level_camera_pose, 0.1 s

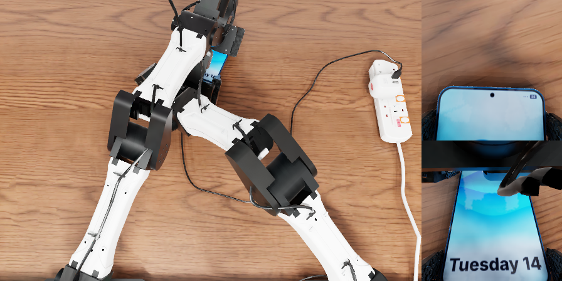R -21 866 478, 34 53 78, 93 -3 -38, 76. L 23 874 587, 22 83 51, 93 -1 -38, 76. Camera 889, 0 94 34, 100 0 0
R495717369534553578593497462076 L506718397522583551593499462076

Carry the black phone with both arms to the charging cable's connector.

R495721369533556576593497462073 L506720397521584550593499463074
